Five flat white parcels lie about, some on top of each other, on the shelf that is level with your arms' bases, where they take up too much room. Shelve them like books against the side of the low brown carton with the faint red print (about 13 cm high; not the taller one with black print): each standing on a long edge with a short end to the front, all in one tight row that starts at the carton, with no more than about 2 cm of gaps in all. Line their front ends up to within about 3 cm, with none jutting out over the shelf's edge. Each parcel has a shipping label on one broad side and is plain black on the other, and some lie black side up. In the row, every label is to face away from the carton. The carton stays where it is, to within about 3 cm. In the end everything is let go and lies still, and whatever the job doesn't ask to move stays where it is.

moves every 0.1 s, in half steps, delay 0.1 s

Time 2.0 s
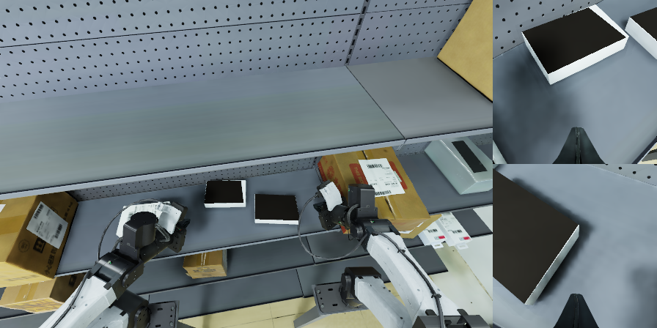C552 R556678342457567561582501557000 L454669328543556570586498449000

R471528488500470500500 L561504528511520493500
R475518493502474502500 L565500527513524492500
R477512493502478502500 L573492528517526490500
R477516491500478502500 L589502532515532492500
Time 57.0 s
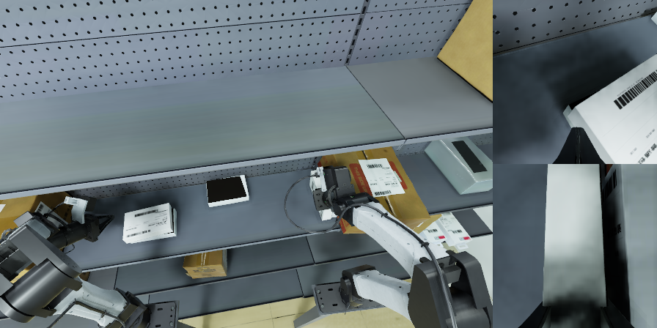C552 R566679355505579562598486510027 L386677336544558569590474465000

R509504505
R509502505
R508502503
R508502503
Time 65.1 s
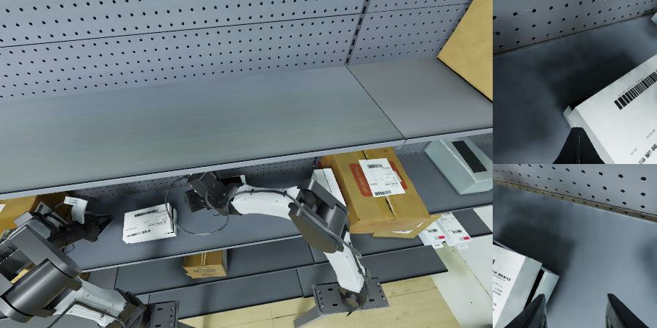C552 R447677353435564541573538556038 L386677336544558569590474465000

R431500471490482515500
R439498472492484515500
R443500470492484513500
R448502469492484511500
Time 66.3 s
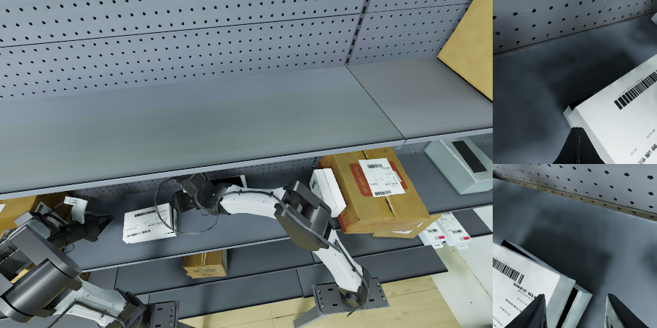C552 R437677352429561535567544559038 L386677336544558569590474465000

R469502472495488507500
R473502474495490507500
R484502482497494506500
R491498493
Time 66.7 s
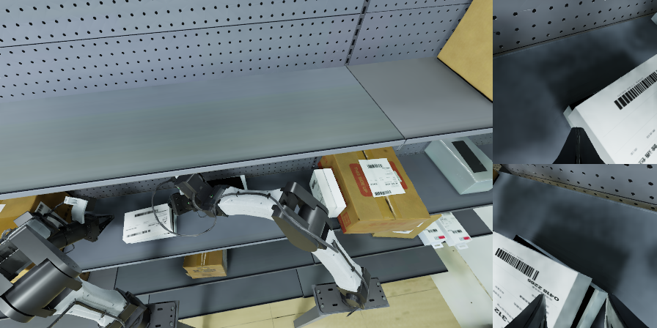C552 R434678349426560531564547561038 L386677336544558569590474465000

hold
hold
R501502504
R501502504
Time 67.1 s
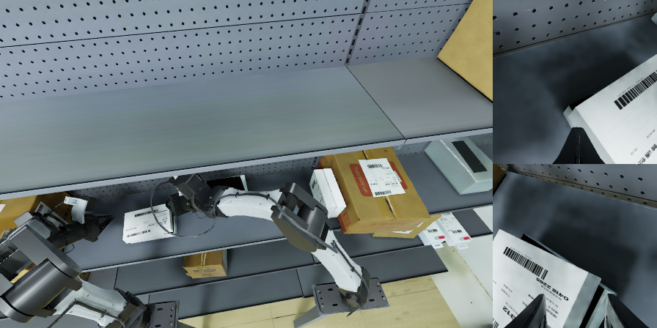C552 R433677348425559530562548562038 L386677336544558569590474465000

R502502502
R504502503
R502500502
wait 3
R502514502500500498461 L502514500
R500526500500500498461 L504530501
R498538500498500498484 L508544501
R500544500 L512550500
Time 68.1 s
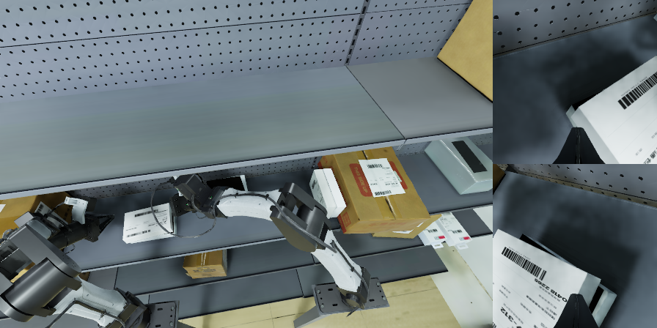C552 R432679349425558530562548562000 L386680336543558569590475465000

R500544498 L512542504
R501538496 L507532505
R503534496 L505526505
R505530495 L508524503
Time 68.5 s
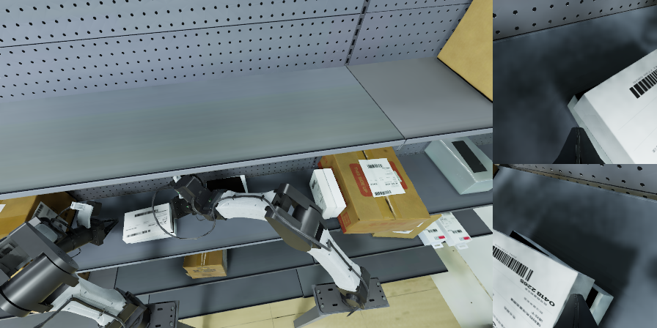C552 R432683349425558530562548562000 L386685336543558569590475465000

R503530492 L512522504
R501530492 L516524502
R499530492 L518524502
R501528492 L514520502
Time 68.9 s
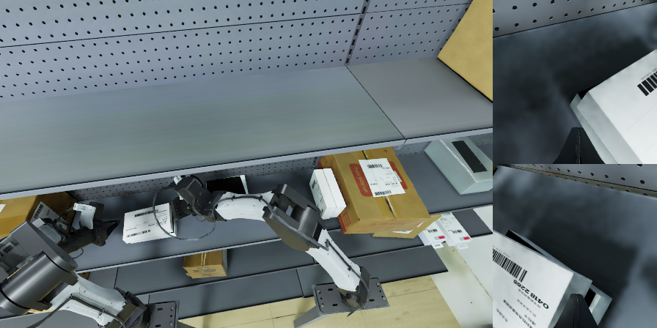C552 R431685349424558530562549562000 L387687337542558570590475465000

R501520492 L512514502
R501514492 L510510501
R501510492 L510510499
R501512492 L510510497
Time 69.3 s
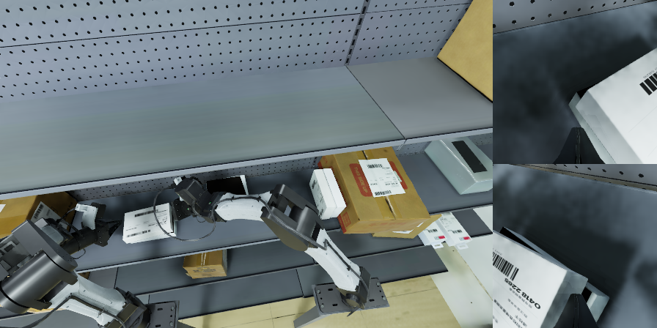C552 R431687349425559530562549561000 L387688337543558570590475465000

R501510492 L510510497
R503512492 L510508497
R505512495 L506506499
R506512499
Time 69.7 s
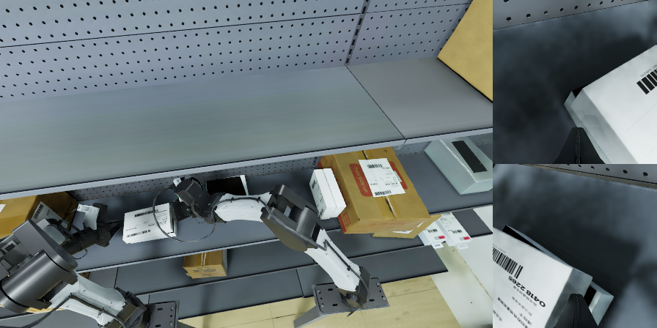C552 R431687348425559529562549562000 L389689337544558569590474465000

R504506501
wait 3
R496500499 L506500501
R492500499 L512500502
R480500495 L522500505
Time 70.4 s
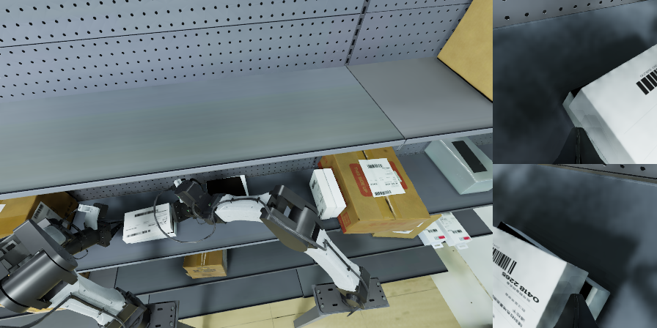C552 R431688348425559530563548561000 L389690337544558569590473465000

R469496492502498502500 L525496507500500500500
R453486488501492510500 L529490512503502496500
R442480484502484516500 L534486515501506490500
R444478478500482518500 L537486511502506488500
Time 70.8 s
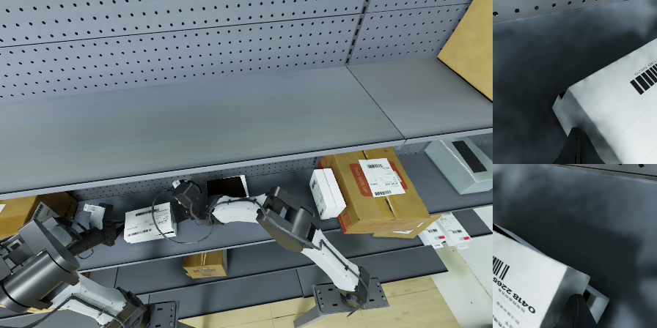C552 R430691349427560532564547560000 L392691338544558568590473466000

R447476471500480518500 L540486505502508486500
R452462455500480518500 L540478501502508484500
R453448447500478518500 L543470496502510482500
R456422440501478520500 L542448489504510482500
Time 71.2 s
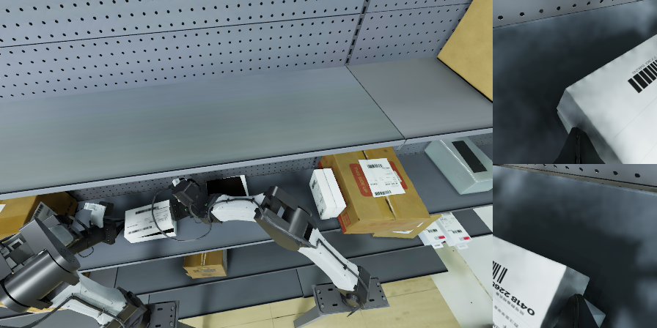C552 R429691352426559533565547560000 L391691339542559569591474466000

R459394432501478520500 L543428484504510482500
R466358421501478520500 L540396473506508483500
R466360421501478520500 L539412477506508483500
R463368426501478522500 L534434486506508483500
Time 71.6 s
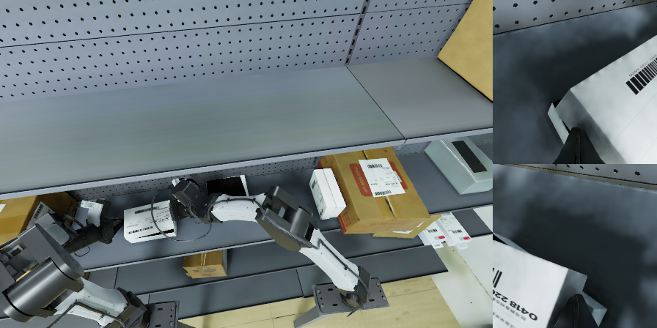C552 R429689350427560532565547560000 L392684337543559568590474466000

R471348432503480525500 L533428480506508483500
R470364439503482525500 L537440483506508483500
R467368443505482525500 L534444486508508485500
R469352447511474522500 L532426490517514490500
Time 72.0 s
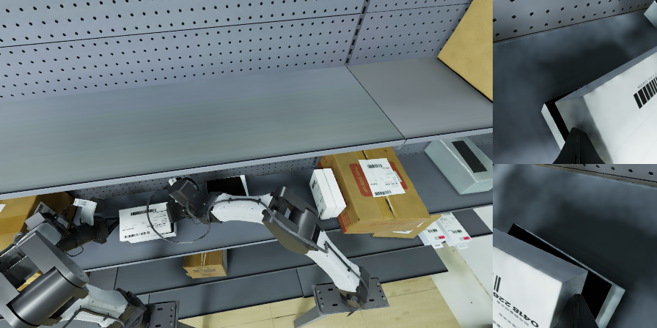C552 R430683346427561530564547561000 L392678335544559568590473466000

R468366451511474522500 L531436492518514488500
R471342448518466519500 L530412490525520491500
R468350451515468520500 L527426492523516493500
R466358455513470522500 L527436494519512492500
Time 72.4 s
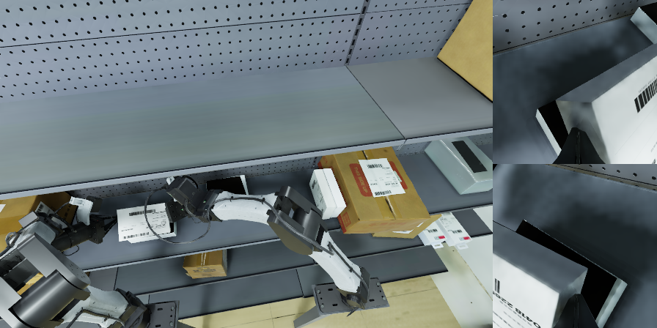C552 R431679344428563529563543564000 L393673334547557568588474460000

R493366459520464519500 L553448499525518495500
R519372462526456516500 L576448502533526498500
R545376466533448512500 L600454507540534501500
R558382472535446513500 L614462509544538502500
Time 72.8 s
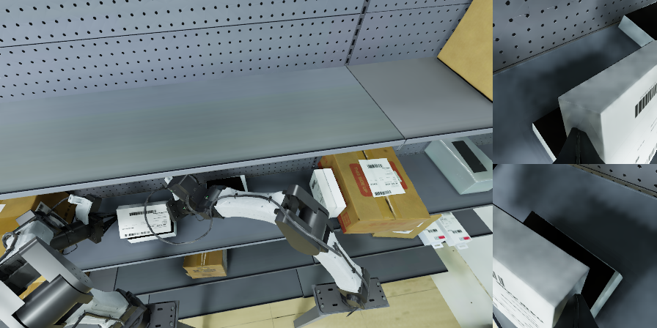C552 R435675343428565526559536572000 L397669334550553569586482452000

R536390473530452516500 L592468508536530499500
R531400466530450516500 L587466510538530499500
R534406460530446514500 L587464514542530502500
R526414457526450514500 L581464511538528499500
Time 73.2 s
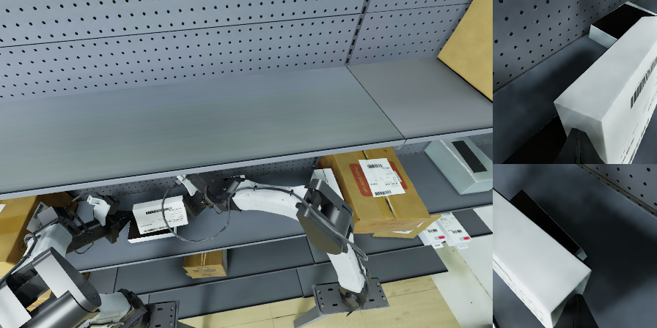C552 R448671345430567524551524583000 L410669335558547567578493438000

R532412460528450514500 L584462509539530497500
R534412458530448514500 L585460511540532499500
R528418455524450513500 L580464507537530497500
R532424460524450513500 L582468505538530499500
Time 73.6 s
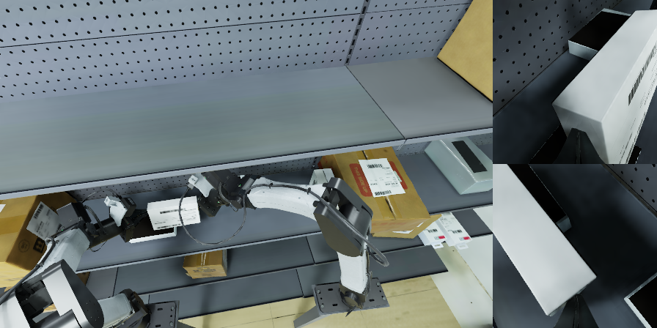C552 R460671344432571521540512591000 L421669336564542565569506428000

R536432460527448512500 L584472507540532499500
R530438458524450513500 L578472504538530499500
R532446458525450511500 L578476506540532501500
R532452458525448511500 L578480508544532504500
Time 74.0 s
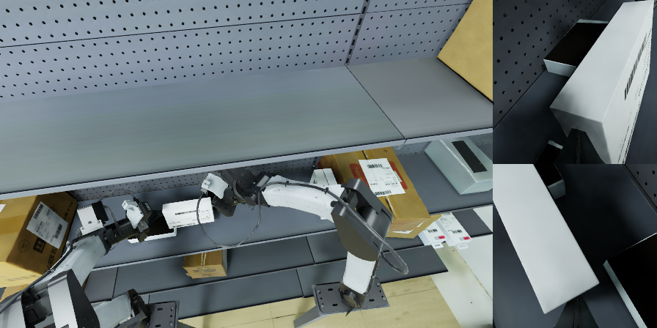C552 R471672343435574518528501596000 L432671336570537561560516422000

R530458460523452511500 L574482506542530504500
R532462460523450511500 L574490508540530505500
R532464460525450511500 L573494512541528508500
R527462463522452513500 L567494513541526508500
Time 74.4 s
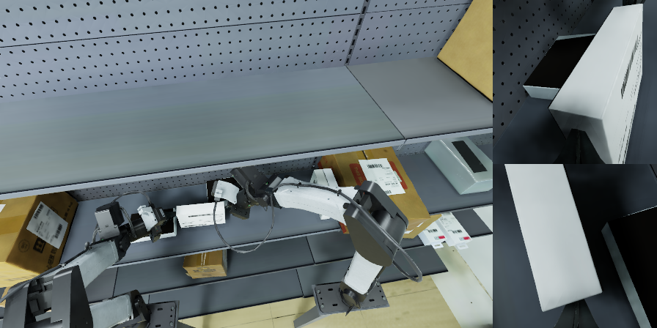C552 R483677341439578515513492599000 L443674336577531556549529417000

R523464467520456513500 L557494514539520507500
R518466470518458513500 L546488518539516509500
R510470471511468512500 L528484520533508508500
R504474472505476511500 L511482522527502508500
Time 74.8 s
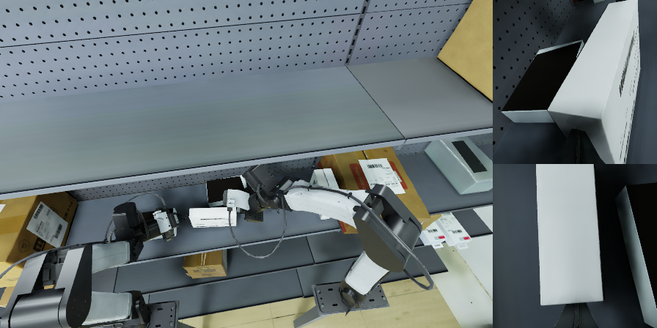C552 R492680338442581512498484599000 L452679338581528551538540417000

R500486472499482508500 L498492518520496505500
R503496474495486507500 L494498517514496504500
R505500476495490505500 L492502515512494504500
R506488483497492510500 L488494511510498503500
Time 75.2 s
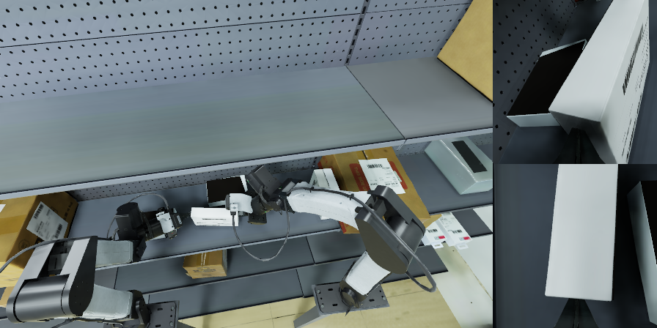C552 R493682336442581510494484599000 L452680339581528553538543418000

R506474487500492512500 L483490506510500501500
R508470489500492512500 L479488505510502501500
R512464489502492512500 L477488507510502501500
R515466492500494512500 L479488507508502501500
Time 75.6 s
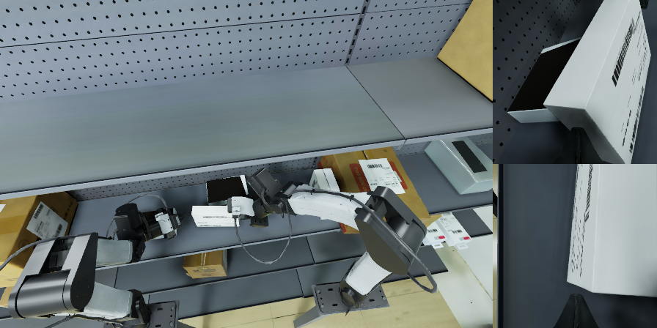C552 R494683335441581508492485598000 L450681338580527553539544419000

R517470490501494510500 L478486511510502501500
R515472490499494508500 L480484511508502501500
R508474489499492508500 L485486510508502501500
R504474488499494508500 L491486509508504501500
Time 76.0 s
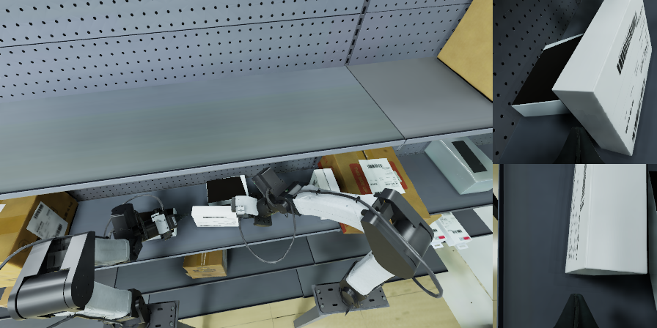C552 R497683335440580509492484598000 L447681339580527553539544419000

R504476486499494508500 L495486509508502501500
R504476486499494508500 L494484511508502501500
R502474488499494508500 L492484511510500501500
R501476492499496506500 L492484511510500501500
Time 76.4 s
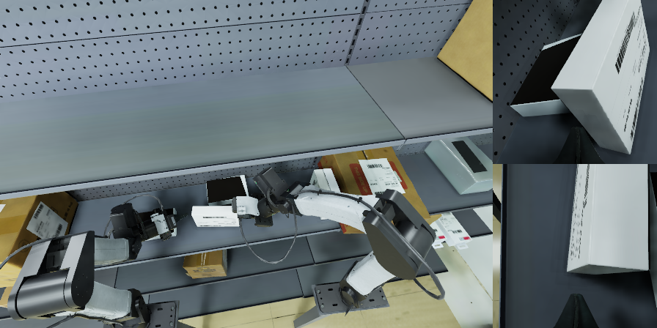C552 R497682335439579508491483598000 L447681338581527552538544418000

R501488492 L495486509508500501500
R503496494 L497488508508500501500
L497492506
L497494504
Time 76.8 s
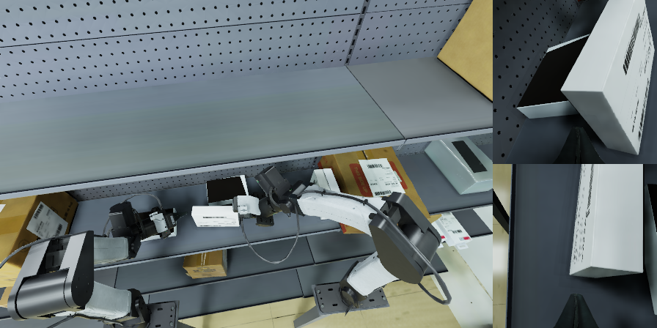C552 R497680333437578507490484598000 L447679339581526553538546420000

L500496502
R497496504
R497496504
R497496504
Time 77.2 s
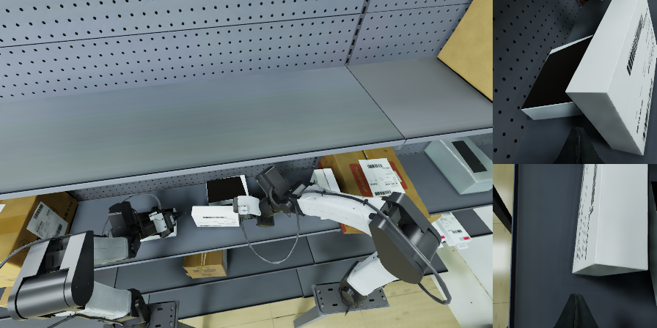C552 R498680333438578506490485598000 L446679340581525553538548420000

R497496504
R497496504
R497496504
R497496504
R497498504
hold
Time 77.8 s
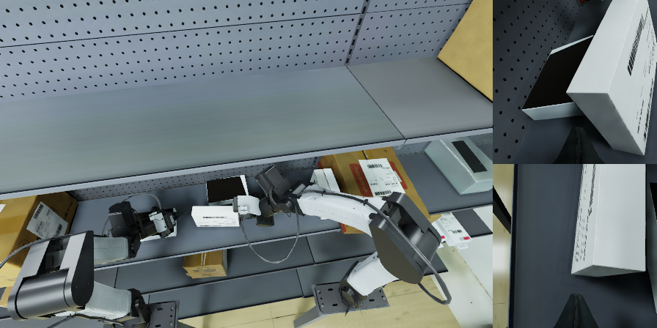C552 R497680333438578506490484598000 L446679340581525553538548421000

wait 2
R499500506496502501540
R499498510492504501540
R500498518484510502540
R502506518472514500530
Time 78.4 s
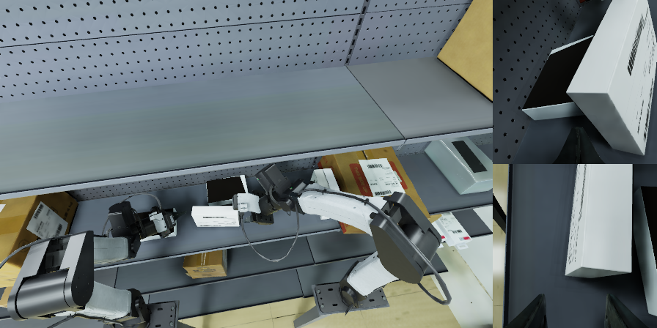C552 R497677335436577508492483598042 L446679340581525553538548421000

R496516514466514497522
R489524507464514497507
R462526495470510496500
R443528490476506497500
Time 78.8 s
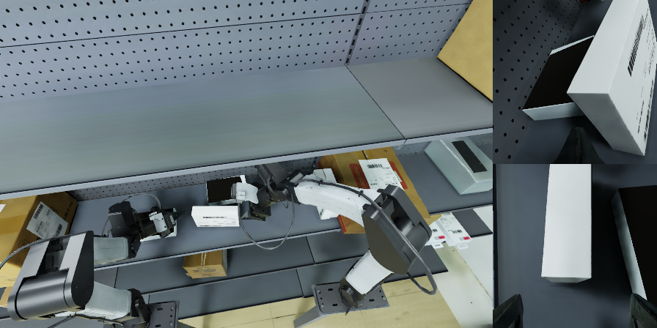C552 R495676340436576506499492600068 L446679340581525553538548421000

R451528489482504498500
R452528485486502496500
R457524490490504497500
R454522496492502497500
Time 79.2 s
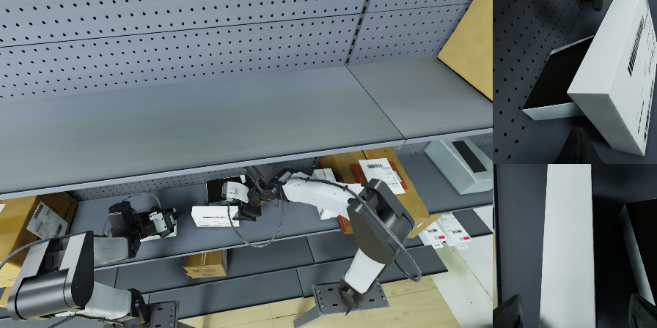C552 R487677340436577501500499600068 L446679340581525553538548421000

R460524497495502495500
R470526500495504495500
R476526499495504495500
R478526499497504496500
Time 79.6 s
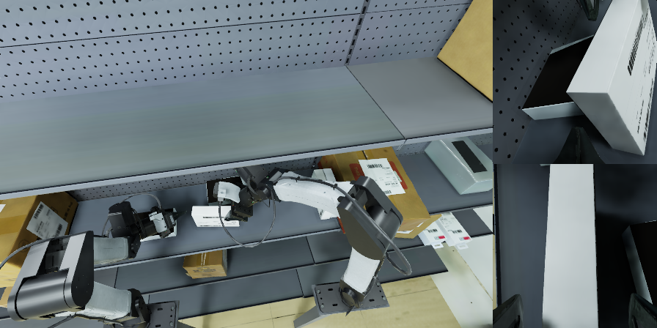C552 R481677340435576500500500600068 L446679340581525553538548421000

R478526499497502496500
R478526499497502496500
R478526499497502496500
R484526498497502496500
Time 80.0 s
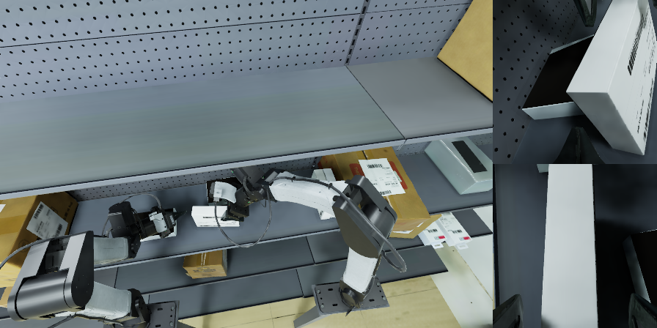C552 R478677340435576501501500600068 L446679340581525553538548421000

R490526499497502496500
R494524499497502494500
R494524499497502494500
R496526497497502494500
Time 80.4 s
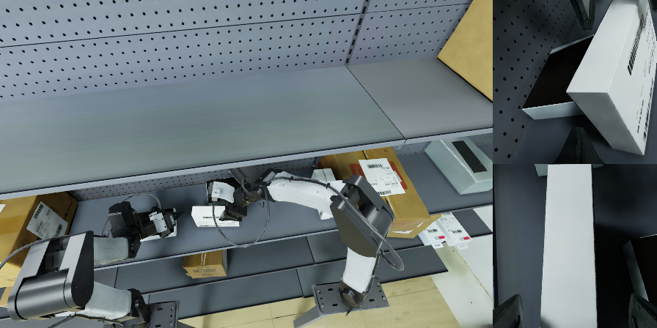C552 R477677340435576501501500600068 L446679340581525553538548421000

R499528494497500494500
R499526494497500496500
R501518496
R502508498
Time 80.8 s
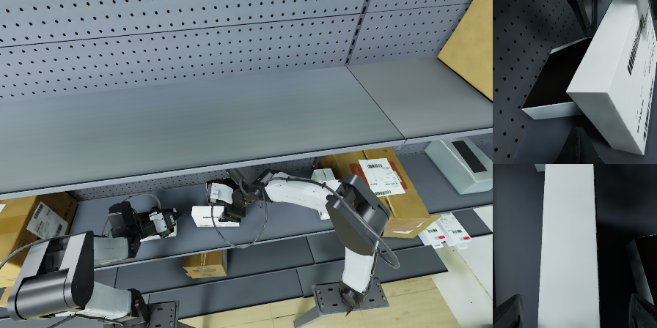C552 R477680340437577500501501600068 L446679340581525553538548421000

R502506498
R502506498
R504506497
R503506496
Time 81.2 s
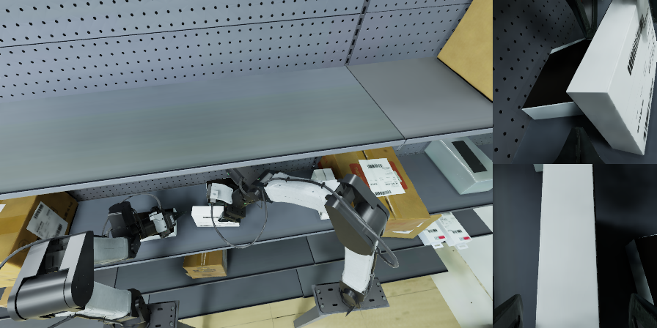C552 R476680340436577500502501600068 L446679340581525553538548421000

hold
hold
hold
R500500500500500500460
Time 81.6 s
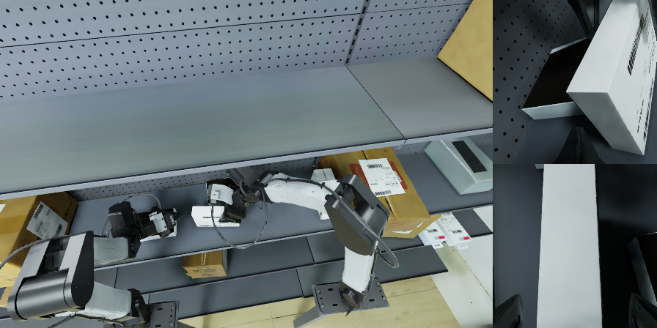C552 R477681340437577500502501600068 L446679340581525553538548421000

R500500498500500500460
R500500498500500498460
R500500498498500500468
R502500498498500500474
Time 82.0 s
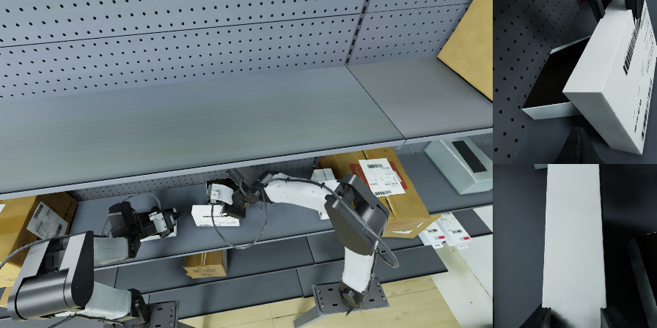C552 R477681340437577501502501600027 L446679340581525553538548421000

R500500498498498500474
R500488498498498500474 L492492501
R500476498 L486484500
R516462498498502498490 L495490522492490503500
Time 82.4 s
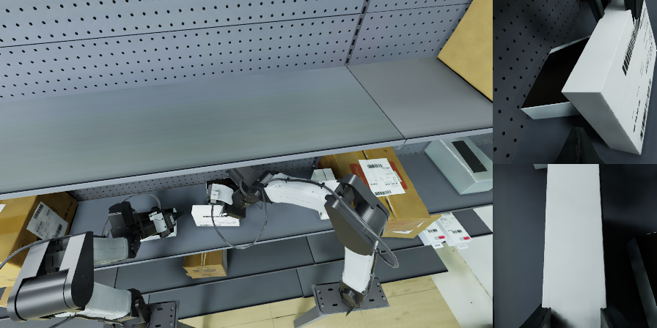C552 R477680340437577501502501600027 L446679339581526553538547420000

R532448500500508500490 L508496543483482504500
R560450502502514500490 L521510557477476503500
R582454503504520501490 L524516564475470503500
R595460513506524503490 L517522567475466505500
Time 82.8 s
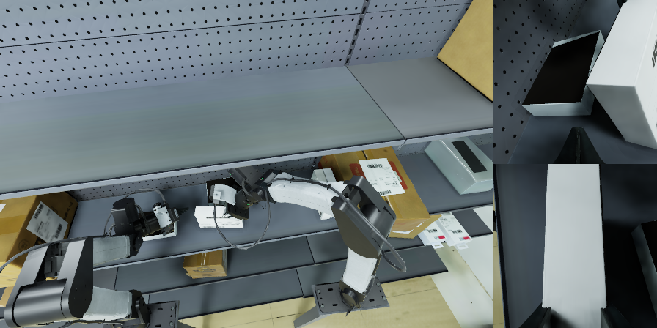C552 R482679338439579500504503600027 L449679343577531556542541419000

R594466519508526503490 L512520572477464505500
R590468518510526503490 L512516574479464505500
R587470516512526504490 L512518574479462505500
R556468516511518506490 L505514555485470504500
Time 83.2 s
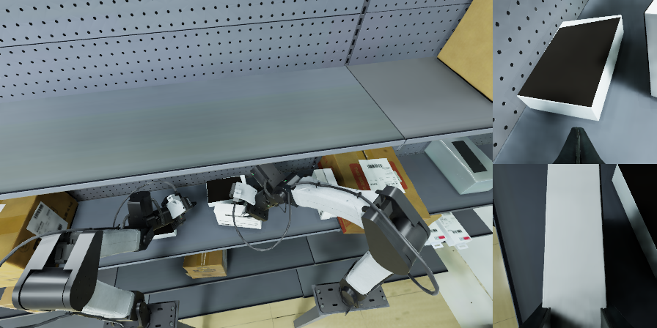C552 R498678338442581508517503598027 L454682351568541561551532421000

R558470520511520506490 L502514547488474502500
R564472521511524506490 L501514540488476502500
R572476520511526506490 L507512539490480503500
R575470526514534504490 L506506531494486501500
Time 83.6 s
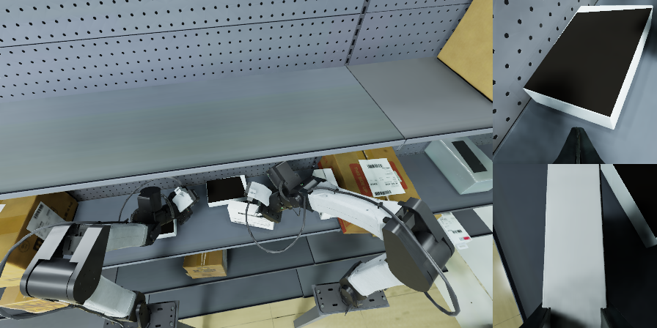C552 R509678338444581515528502596027 L455685356560547565560527425000

R577470528514538504490 L499502524496490501500
R576476532514544502490 L496502518
R572478534514548500490 L500498516
R564480537514552500490 L500498516
